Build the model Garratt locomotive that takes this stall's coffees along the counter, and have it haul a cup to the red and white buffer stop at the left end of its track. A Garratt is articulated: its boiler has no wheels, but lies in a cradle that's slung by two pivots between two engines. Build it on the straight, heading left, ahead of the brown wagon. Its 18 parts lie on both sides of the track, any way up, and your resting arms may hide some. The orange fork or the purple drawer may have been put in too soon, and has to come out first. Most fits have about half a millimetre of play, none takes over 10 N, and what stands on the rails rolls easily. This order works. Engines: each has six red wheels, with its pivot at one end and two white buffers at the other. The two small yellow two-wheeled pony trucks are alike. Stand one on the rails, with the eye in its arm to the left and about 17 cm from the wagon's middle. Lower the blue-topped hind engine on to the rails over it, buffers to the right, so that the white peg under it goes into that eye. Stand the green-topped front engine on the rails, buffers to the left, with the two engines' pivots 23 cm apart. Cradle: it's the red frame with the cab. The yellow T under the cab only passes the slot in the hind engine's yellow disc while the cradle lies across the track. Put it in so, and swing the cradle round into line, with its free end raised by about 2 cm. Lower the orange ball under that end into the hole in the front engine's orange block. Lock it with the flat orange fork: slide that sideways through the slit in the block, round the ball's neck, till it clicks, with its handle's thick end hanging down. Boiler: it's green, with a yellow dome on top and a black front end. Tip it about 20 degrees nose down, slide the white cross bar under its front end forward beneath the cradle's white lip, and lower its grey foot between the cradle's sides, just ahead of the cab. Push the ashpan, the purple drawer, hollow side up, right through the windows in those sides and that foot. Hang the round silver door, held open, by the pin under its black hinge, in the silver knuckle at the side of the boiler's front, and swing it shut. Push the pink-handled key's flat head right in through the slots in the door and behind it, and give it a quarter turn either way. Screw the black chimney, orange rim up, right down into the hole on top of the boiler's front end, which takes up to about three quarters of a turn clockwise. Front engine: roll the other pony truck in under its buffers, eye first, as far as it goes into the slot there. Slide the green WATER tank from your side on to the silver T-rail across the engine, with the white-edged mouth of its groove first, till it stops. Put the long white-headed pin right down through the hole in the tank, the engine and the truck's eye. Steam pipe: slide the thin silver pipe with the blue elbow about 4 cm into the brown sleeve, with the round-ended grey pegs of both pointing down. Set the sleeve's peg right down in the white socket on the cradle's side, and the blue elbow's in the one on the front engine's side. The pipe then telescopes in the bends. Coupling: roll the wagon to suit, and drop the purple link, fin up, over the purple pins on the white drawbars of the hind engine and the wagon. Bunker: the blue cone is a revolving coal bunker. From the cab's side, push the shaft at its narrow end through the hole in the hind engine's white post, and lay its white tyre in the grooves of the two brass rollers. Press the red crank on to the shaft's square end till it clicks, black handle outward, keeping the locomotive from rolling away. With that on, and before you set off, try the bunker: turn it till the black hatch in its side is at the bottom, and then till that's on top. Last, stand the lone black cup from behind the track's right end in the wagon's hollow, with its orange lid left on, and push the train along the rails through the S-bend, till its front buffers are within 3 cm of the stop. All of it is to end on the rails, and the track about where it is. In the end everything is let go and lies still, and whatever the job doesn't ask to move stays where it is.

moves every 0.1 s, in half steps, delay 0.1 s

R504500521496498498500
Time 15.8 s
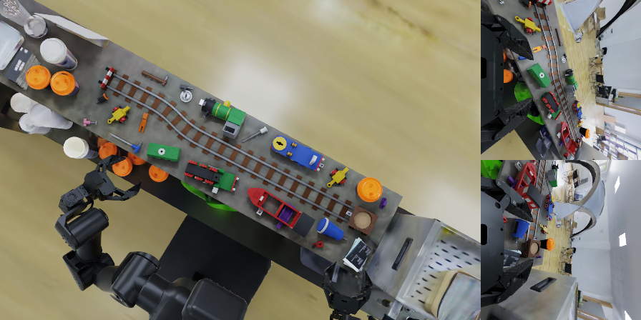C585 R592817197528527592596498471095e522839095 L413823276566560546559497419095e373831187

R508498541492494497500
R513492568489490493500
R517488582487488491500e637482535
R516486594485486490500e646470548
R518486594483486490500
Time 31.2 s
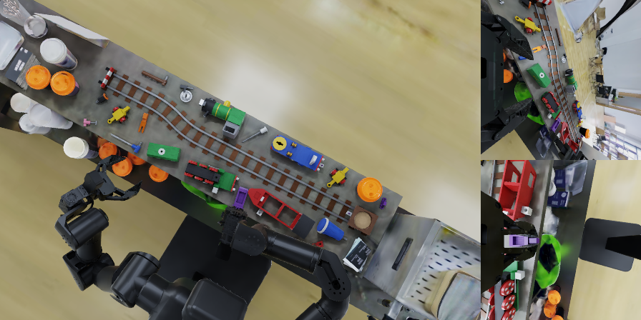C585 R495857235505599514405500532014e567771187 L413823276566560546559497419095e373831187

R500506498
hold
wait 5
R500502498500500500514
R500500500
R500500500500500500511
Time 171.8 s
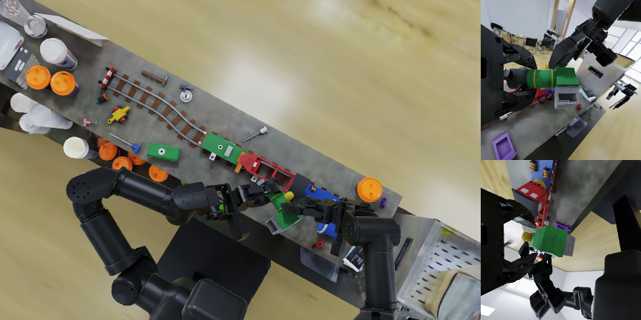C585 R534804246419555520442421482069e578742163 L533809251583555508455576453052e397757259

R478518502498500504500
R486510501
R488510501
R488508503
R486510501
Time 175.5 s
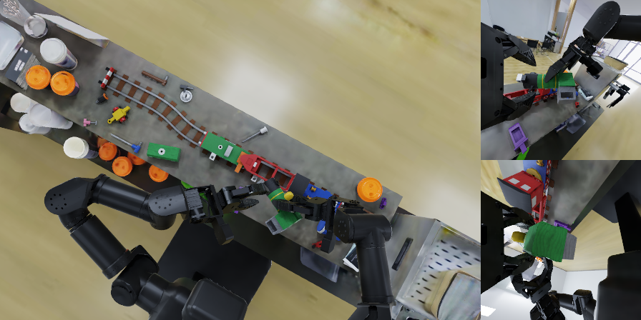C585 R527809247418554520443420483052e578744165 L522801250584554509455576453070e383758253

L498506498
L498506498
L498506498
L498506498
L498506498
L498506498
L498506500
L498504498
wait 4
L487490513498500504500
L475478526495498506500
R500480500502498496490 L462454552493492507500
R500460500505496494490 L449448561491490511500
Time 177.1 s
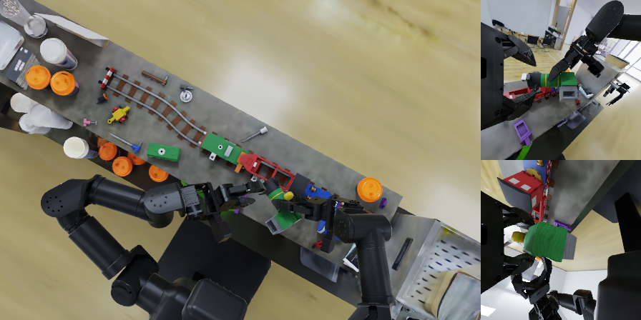C585 R527809247419554520442420483052e578743165 L517800252581559507452572451070e381759251

R500426502511492489490 L433446581488486517500
R502408502516488486490 L422456592483484524500
R500384504520486484490 L415468602479480528505
R497372506520486482490 L413482603479478530505
R495374513524484478490 L415506600477478532506
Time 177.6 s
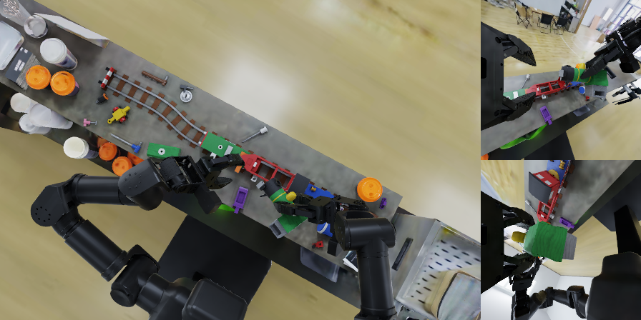C585 R528789247423561519437429469052e573734163 L498792271564576505444551435072e376757248

R490384521527482475490e455450503 L420524594477478532500
R482416536529480473490 L431560577479480530500
R470440553531476473490 L443586562481484526500
R467474563529476471490 L455614543481486524500
R464490571529478471490 L464624536484488520500
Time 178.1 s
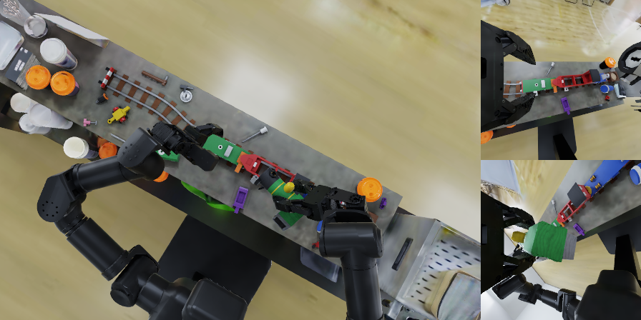C585 R524768256434572522432455443052e563723166 L480804290542591498446524419077e381756250

R464500571529478471490 L469630527484490520500
R466506571529476471490 L469632525484490520500
R471528563529476471490 L474618521488490517505
R474550556529478471490 L476606520488492515505
R482590532525480474490 L482580514491494511505
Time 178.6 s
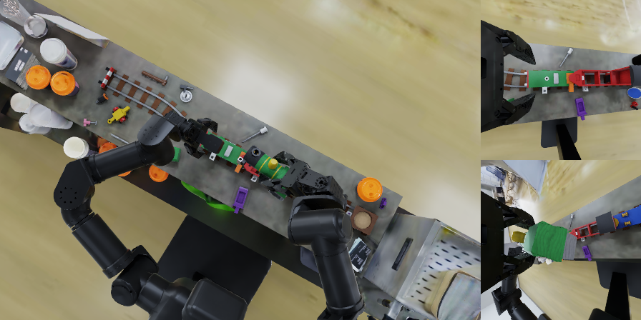C585 R517770273449580531439491422052e556723173 L474833297528595490451506413079e386760255

R490616517523480476490e553544498 L487562513493496509500
R502632502518482480490e563554495 L493532507497498506500
R498630498518484484490 L496514504
R501622492516486486490
R505614492514488485490
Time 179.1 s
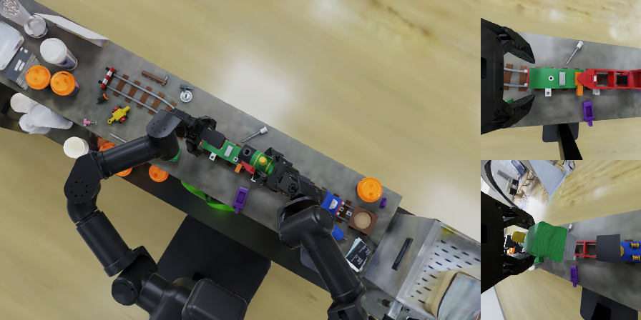C585 R514798278459582540453519414052e565732173 L471843299523596487453500412082e390762257

R511600493511492487490
R509594491509492489490
R517578488507494493490
R524566482504496496490
R528550485
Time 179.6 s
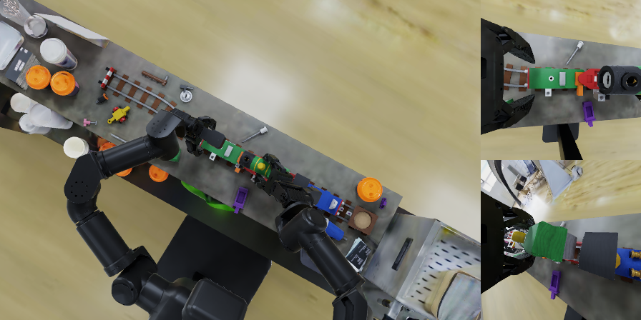C585 R516820276463582545463532413052e571740173 L471843299523596488453500412082e390762257

R526544487502500498490
R515524494
R508510497
R504500502
R506500503
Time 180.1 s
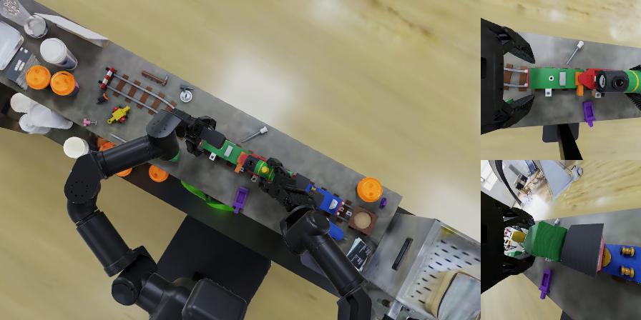C585 R519827274464581545464533413052e574744171 L471843299523596488453500412082e390762257

R506500503
R506500503
R506500503
R506500503
R504500502
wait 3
L502506500
L504510500
L506514499
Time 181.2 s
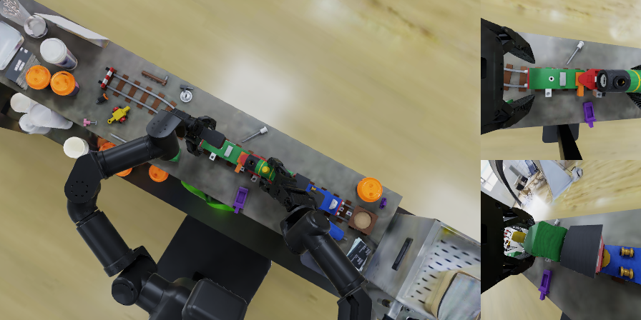C585 R519827274464581546464533413052e574744171 L471844299523597488453500412082e391762257

L506512499
L504510498
L504510498
L504508498
L504508496
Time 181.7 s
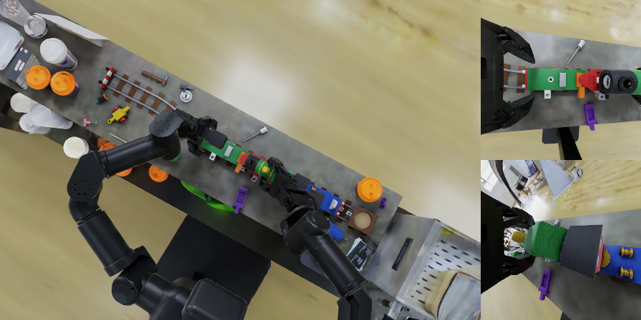C585 R519827274464581546464533413052e574744171 L472847299523597488453500411082e392763258

L504506496
L504506496
L504506496
L502506498
L502506498
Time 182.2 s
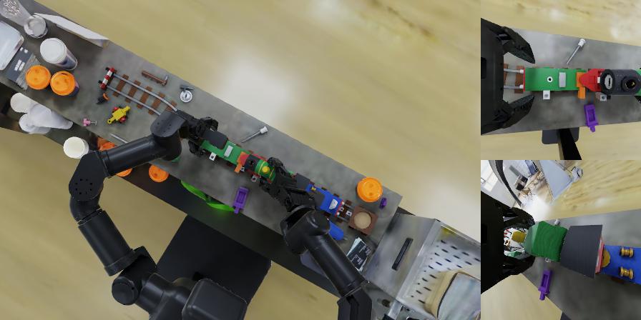C585 R519827274464581546464533413052e574744171 L473848299523597488453500411082e392763258

L502504498
L504504496
L504504496
L504504496
L502504498
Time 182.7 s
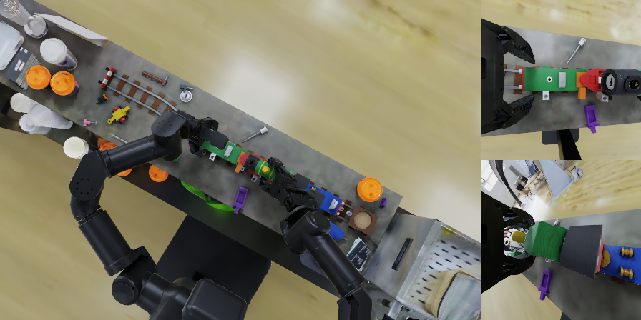C585 R519827274464581546464533413052e574744171 L473850299523597488453500411082e392764258

L502506498
L502506498
L504504496
L504502496
L502502498500502498460
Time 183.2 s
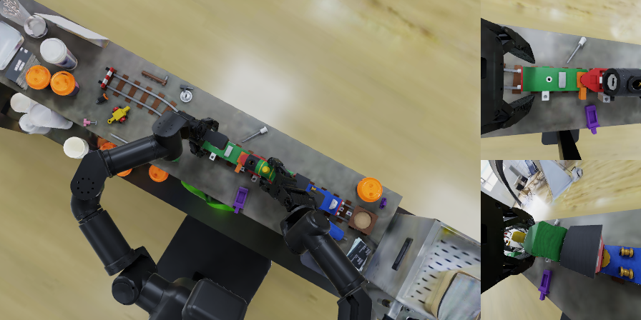C585 R519827274464581546464533413052e574744171 L473851299523597488453500411082e393764259

L502500498500502498460
L500500498498500500460
L500500498500500500460
L500500500500500500460
L500500500500500500460
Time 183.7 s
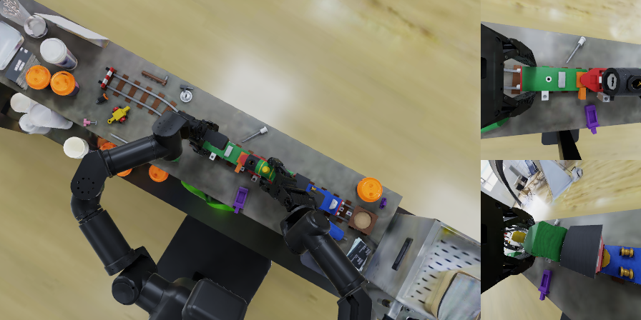C585 R519827274464581546464533413052e574744171 L474851299523596488453500412064e393764259

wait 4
R500504498498502500490
R500508498
R498512500
R496516500
R495512493
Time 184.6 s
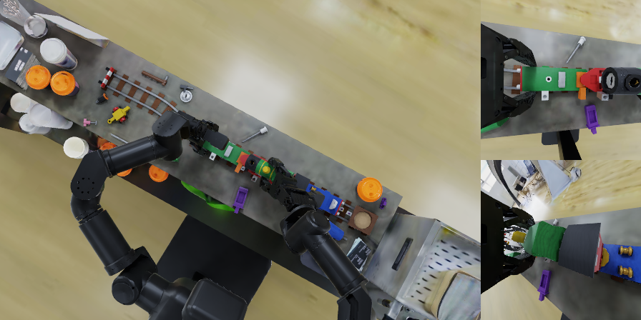C585 R520828274465582546463533413052e574744171 L474851299523596488453500412064e393764259

R493506489
R495504493494500501490
R500504502490502503490
R501506506488504503490
R499506506487504505490
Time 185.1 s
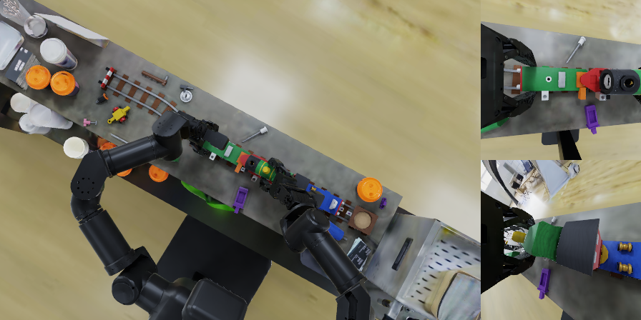C585 R520830273464583543461528412052e574744172 L474851299523596488453500412064e393764259

R502504502492500501490
R506504499496500498490
R504510498497500494490
R498510500495500491490
R494510501495498491490
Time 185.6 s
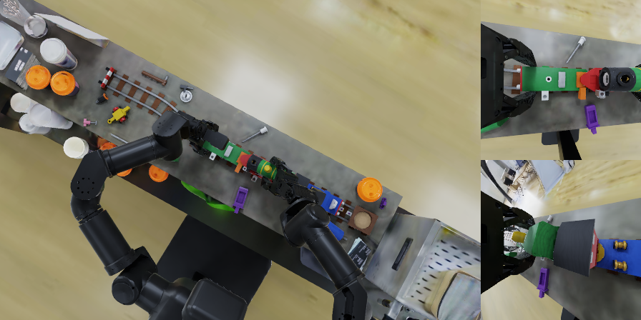C585 R521832274467586538461524411052e571744176 L474851299523596488453500412064e393764259

R494510501495498491490
R492506501497496494490
R490502501498494496490
R492500501500498500490
R496500502500504500490
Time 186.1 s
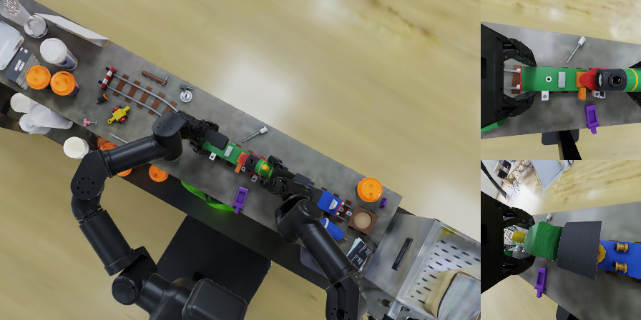C585 R520833274470588535464523410052e568743178 L474851299523596488453500412064e393764259

R498500504500506500490
R496500504500506500490
R494500501500502500490
R492500501500496500490
R492500499500492500490e506512503
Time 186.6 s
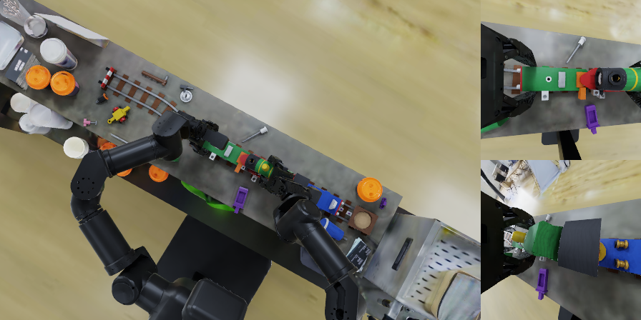C585 R520833275471588536460523411052e568743179 L473851299523596488453500412064e393764259

R490500497500492500490e506512501
R490500501500498500490
R489500505500502500490
R490500503
R492500501
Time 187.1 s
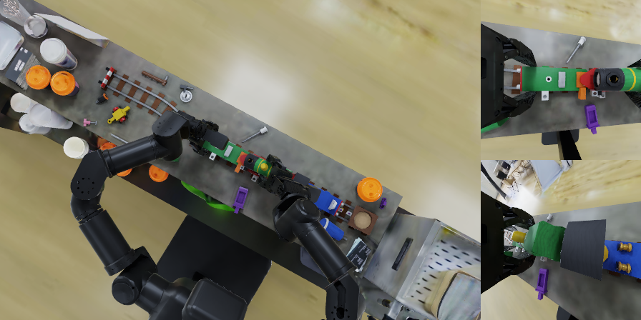C585 R519833275470588536462524410052e569745179 L473851299523596488453500412064e393764259

R494500499
R494500499
R496500500
R496500500
R496500500
R496500500
R496500500
R496500500
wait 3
R500502498505500511490
R502506496510500519490
R507508495514500524490
R507508495514498524490
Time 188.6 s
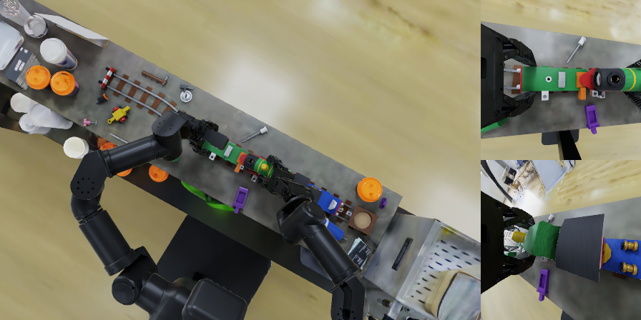C585 R519834275464584540461525411052e572748176 L473851299523596488453500412064e393764259

R507508495512498521490
R507510493510500521490
R509510493510502521490
R509510493512502523490
R507508495506500515490
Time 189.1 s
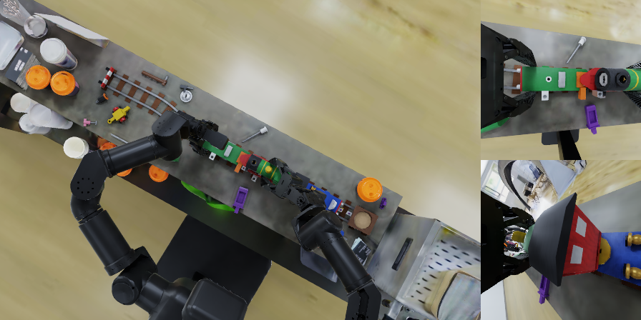C585 R520835274449571548456526414052e581757168 L473851299523596488453500412064e393764259

R502506496
R502502498
hold
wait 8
R500502498500500500514 L500498500500500500514
R500500498
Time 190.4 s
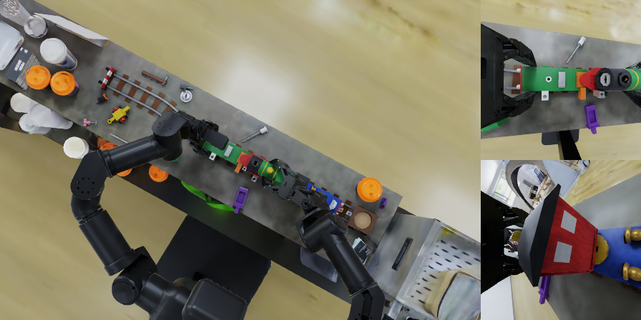C585 R521836274445568549455526414052e583760166 L474851299523596488453500412064e393764259

R500500500500502500515 L500500500500500500518
R500500500500502500509 L500500500500500500512
L500500498500500500506
hold
hold
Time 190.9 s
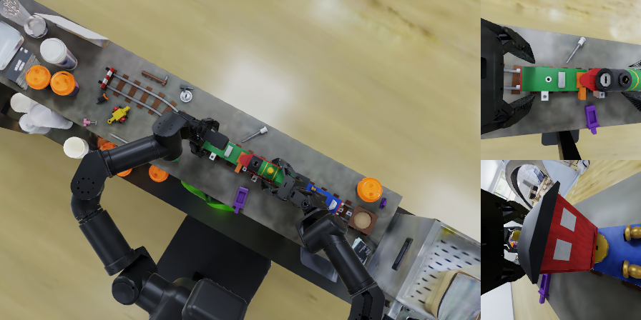C585 R521836274446568549455526414067e583760166 L474851299524596488453501412082e393764259

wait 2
R504494496 L496492502
R509488493 L494484503
R517480488 L491470507
R520474482 L491462507
R520478484 L493464507
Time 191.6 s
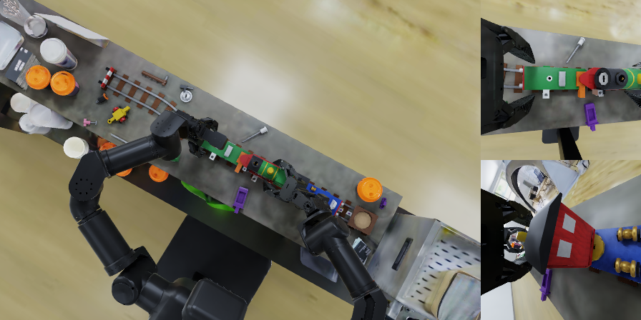C585 R523833272446568549455526415067e584759164 L472848299523596487453500412082e392763258

R515484488 L495472508
R509494493 L497484506
R502498496 L500492504
L498496502
L498496502
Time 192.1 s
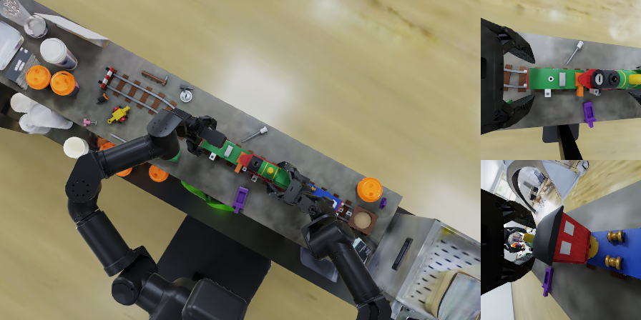C585 R525830270446568550455526415067e585757160 L472844299523596488453500412082e391762258

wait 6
R500488498498504500500
R498476498496510500500
R496464500496512500500
R494460499496510500500
R494462499498510500500
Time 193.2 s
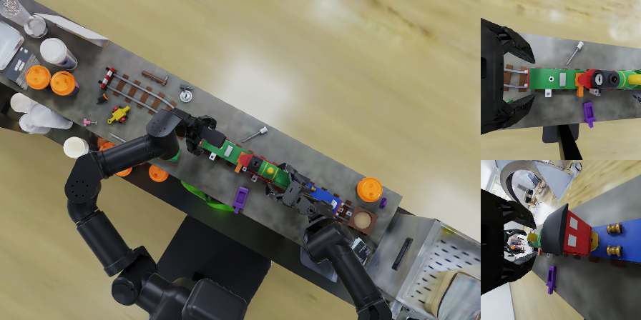C585 R525827269449570550449522417067e585754159 L472844300524596488453500412082e391762257

R494462501498512500500
R487470491494518499500
R480476484492522499500
R469482475490520499493
R469486475490520499493
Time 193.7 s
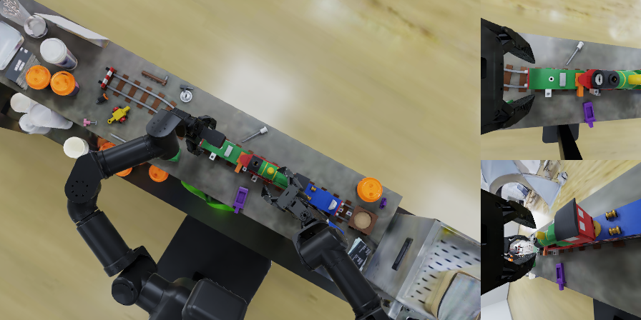C585 R523821266457574553435516425066e583748158 L472844300524596488453500412082e391762257

R465488470490524499490
R463492466488528499493
R455494455484534498490
R449494448482540498493e479484524
R442494442480542500489e475482529
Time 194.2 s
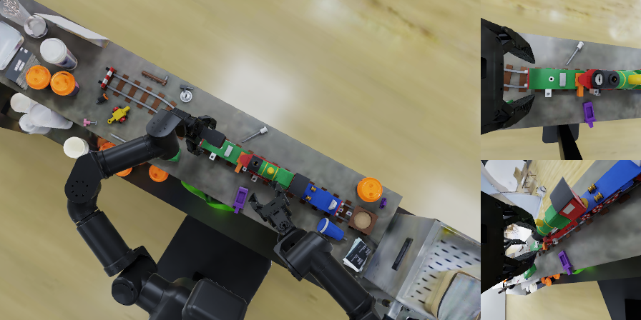C585 R515820256473581552416507446055e579742161 L472844300524596488453500412082e391762257

R436498437480546502491
R440502437478548500487
R445508436476546497491
R450526444476546497489
R453542447476546497492e464510554
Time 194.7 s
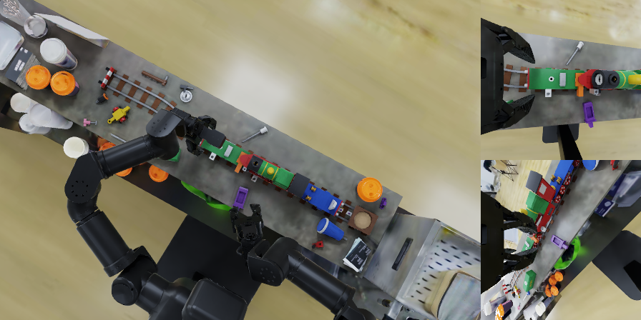C585 R501820240493590542401498488040e572737169 L472844300524596488453500412082e391762257

R468578460478542498494e473540564
R475606473480536502500
R488612481480530502500
R494602485484526500500
R497578494488520499500e492566537
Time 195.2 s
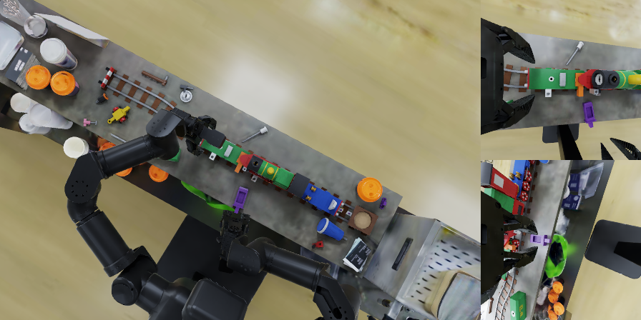C585 R496840234505596527403499523033e565745182 L472844300524596488453500412082e391762257

R497560494490514499500e497564528
R492532497496508502500
R494512497
hold
hold
